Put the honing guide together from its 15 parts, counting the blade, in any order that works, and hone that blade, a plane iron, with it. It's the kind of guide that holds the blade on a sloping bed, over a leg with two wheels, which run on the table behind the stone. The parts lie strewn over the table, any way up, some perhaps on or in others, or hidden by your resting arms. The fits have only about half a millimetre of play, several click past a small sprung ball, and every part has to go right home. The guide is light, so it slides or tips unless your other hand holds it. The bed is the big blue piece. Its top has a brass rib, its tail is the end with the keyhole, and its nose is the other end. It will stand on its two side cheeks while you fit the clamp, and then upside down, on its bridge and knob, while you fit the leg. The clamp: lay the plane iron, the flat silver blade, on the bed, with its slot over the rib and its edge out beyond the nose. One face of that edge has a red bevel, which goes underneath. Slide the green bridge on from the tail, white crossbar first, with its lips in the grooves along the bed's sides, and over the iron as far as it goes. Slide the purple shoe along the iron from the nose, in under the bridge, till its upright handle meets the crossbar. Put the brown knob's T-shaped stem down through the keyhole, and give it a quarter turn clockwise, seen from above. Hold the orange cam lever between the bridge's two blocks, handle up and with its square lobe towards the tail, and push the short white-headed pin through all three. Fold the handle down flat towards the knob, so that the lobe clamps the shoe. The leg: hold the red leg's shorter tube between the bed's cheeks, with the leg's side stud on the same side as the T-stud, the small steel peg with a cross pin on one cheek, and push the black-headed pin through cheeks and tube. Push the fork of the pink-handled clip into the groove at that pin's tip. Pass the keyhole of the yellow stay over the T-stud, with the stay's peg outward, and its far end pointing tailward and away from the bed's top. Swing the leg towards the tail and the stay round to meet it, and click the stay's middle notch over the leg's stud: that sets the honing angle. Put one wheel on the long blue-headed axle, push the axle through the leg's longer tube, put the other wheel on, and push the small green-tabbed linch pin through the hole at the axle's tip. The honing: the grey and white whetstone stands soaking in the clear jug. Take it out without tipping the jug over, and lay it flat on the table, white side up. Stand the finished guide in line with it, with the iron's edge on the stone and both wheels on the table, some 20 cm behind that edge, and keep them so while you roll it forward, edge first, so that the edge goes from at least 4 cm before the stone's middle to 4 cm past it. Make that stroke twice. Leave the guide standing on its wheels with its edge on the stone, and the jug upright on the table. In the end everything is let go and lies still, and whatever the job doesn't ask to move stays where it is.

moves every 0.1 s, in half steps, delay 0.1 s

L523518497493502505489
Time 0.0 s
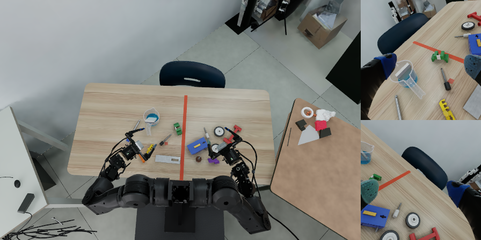C570 R541762329455515588578459547093e573744232 L461778331571520567560533427093e415741251

L548538493484502507490
L560540493483504506495
L562536496484504504500
L563536499484504507500
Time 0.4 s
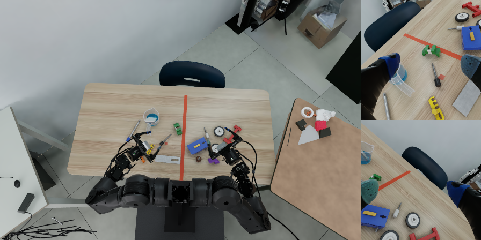C570 R541762329455515588578459547093e573744232 L468786329571532563557528423083e417744252

L564534497485504505500
L564534497485504505500
L565536496484504504500
L564534497484504504500
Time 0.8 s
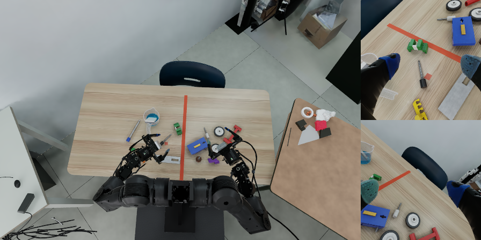C570 R541762329455515588578459547093e573744232 L479795327569544557553522418083e422751254

L564536497485502505500
L564540497484502507500
L564538497484504504500
L564536500484504504500
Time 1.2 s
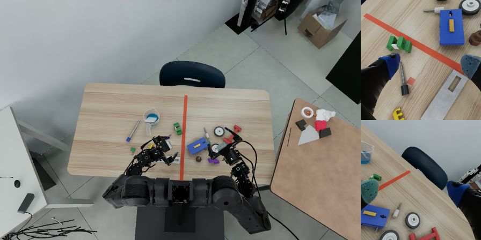C570 R541762329455515588578459547093e573744232 L491803325567555549550515415083e429758257

L564536500483504506500
L564532497485504505500
L543516502492502502500
L536514502493502500500
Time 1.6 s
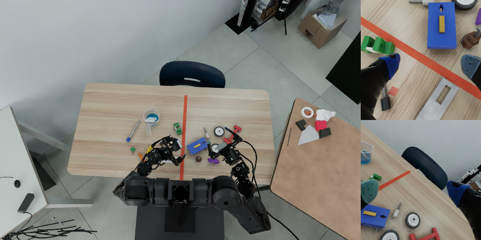C570 R541762329455515588578459547093e573744232 L501811324565563541548507413083e437763262

L532518500491502504500
L532518497491502504500
L530512501
L522510501495502501500
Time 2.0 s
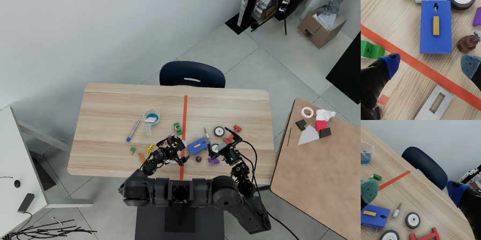C570 R541762329455515588578459547093e573744232 L506815324564567537547504412083e442765264

L519510499
L518506501497500501500
L517508498495500501500
L517508498
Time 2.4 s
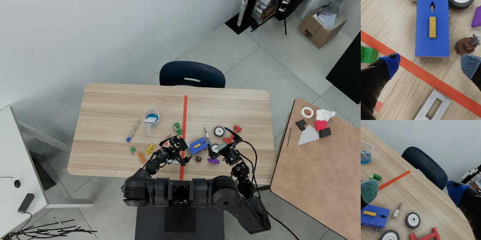C570 R541762329455515588578459547093e573744232 L509817324563569535547501412083e445766266

L516506500497502501500
L511502502
L505498503
L503498502
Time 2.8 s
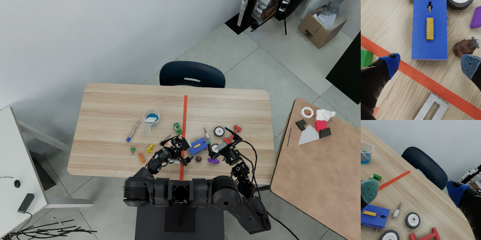C570 R541762329455515588578459547093e573744232 L511818324563570533547500412083e447766266

hold
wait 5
L503506502
L508510502
L511510504
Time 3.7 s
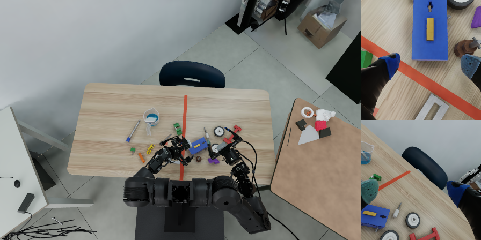C570 R541762329455515588578459547093e573744232 L511819324562571533546500411083e447766267

L513506505
L512506507
L512508507
L511508509
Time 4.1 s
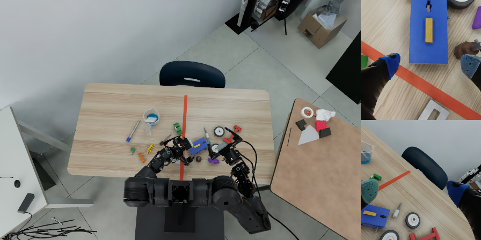C570 R541762329455515588578459547093e573744232 L513821324563571532546500411083e449766268

L511508509
L511508509
L512508507
L512508507
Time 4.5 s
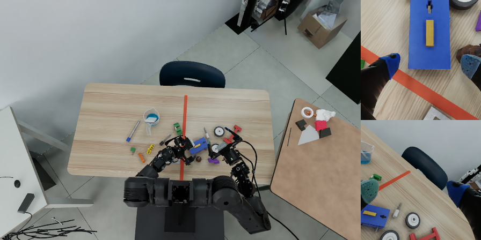C570 R541762329455515588578459547093e573744232 L515823325563571532546500411083e452767270

L512508507
L512508507
L512506507
L512506507
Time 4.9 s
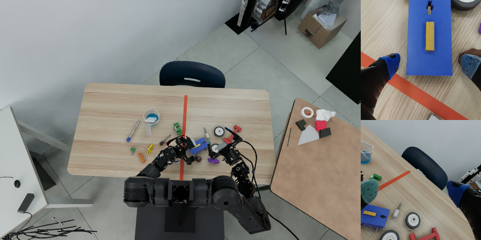C570 R541762329455515588578459547093e573744232 L517826326563571532546500411083e454767272

L512506507503500499500e503496518
L508504507e498496515
L501500505
L497498505
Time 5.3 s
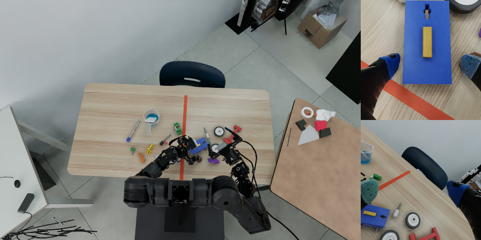C570 R541762329455515588578459547093e573744232 L519827326563571532545500411083e455766274

L496498502
hold
L497500501500500500460
L499500502500500500460
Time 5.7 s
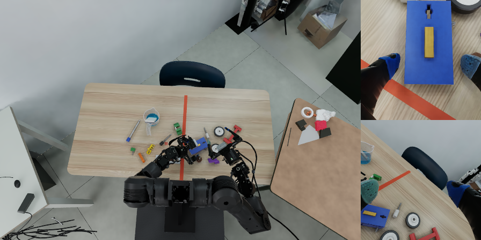C570 R541762329455515588578459547093e573744232 L519827327563571532546500411076e455766274

L500500500500500500460
L500500500501500498460
L500500500500500500460
L500500500500500500460
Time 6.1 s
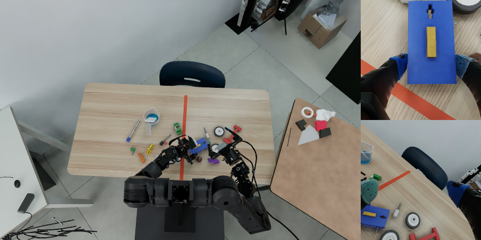C570 R541762329455515588578459547093e573744232 L519827327563571533546500411061e455766274

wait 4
L486474501
L471446502500504500490
L449454505
L427480506501502498490
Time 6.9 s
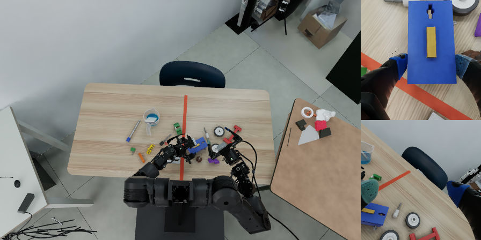C570 R541762329455515588578459547093e573744232 L516820327564571531544500410061e451766273

L430500501497502501490
L436498503497502501490
L444492505
L449490505501502498490
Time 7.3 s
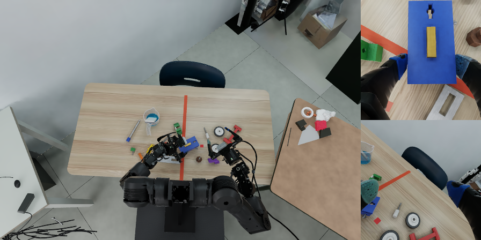C570 R541762329455515588578459547093e573744232 L504819327564572529542499409061e442763272

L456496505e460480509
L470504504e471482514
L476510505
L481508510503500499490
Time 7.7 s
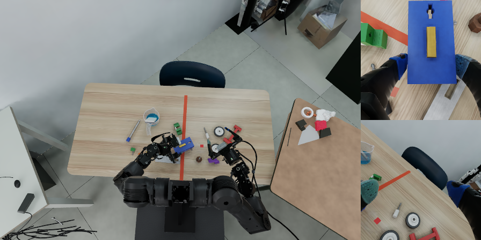C570 R541762329455515588578459547093e573744232 L497820327565571527540498408060e436761273

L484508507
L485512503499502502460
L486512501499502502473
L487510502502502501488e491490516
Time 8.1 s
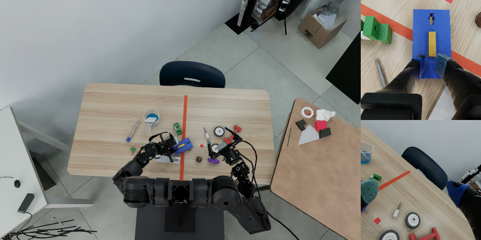C570 R541762329455515588578459547093e573744232 L494821328565570528540498409007e435760274

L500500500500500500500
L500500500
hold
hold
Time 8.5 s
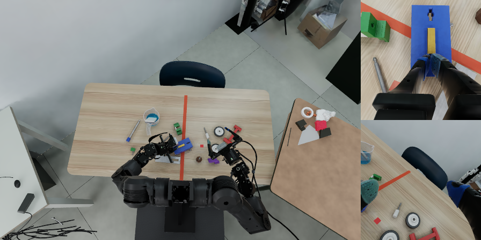C570 R541762329455515588578459547093e573744232 L494822327566571527540498408000e434759275

hold
L477482496505506499540
L452464491511512497540
L440480488513522501540
L441502489514526504530
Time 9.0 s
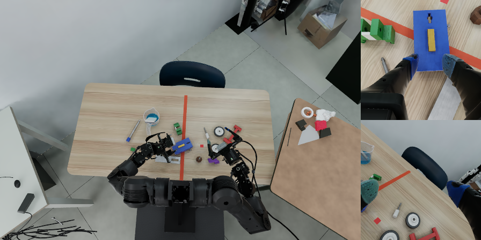C570 R541762329455515588578459547093e573744232 L490818327569567527534502406038e430756275

L447512483511530504517
L448512482509532505506e477468528
L445516475501532505500e479468532
L444512481499528506500
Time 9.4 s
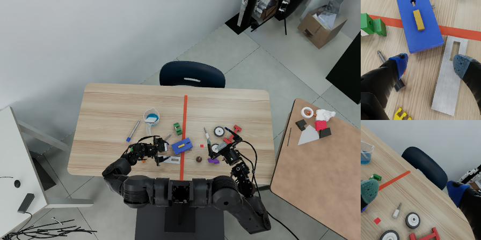C570 R541762329455515588578459547093e573744232 L482820321574566514511508401062e425752277

L455508490499518506500
L469508487497514505500
L475506483495512504500
L475506488495508504500
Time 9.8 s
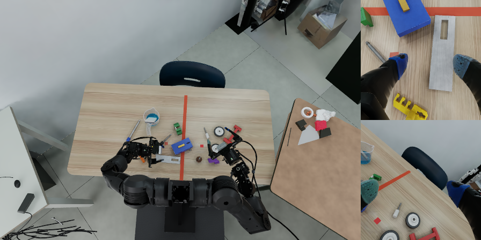C570 R541762329455515588578459547093e573744232 L474822317573568503498507400062e424749280

L480504491496506502500
L482504492496506502500
L484504491496506502500
L485504494496506502500
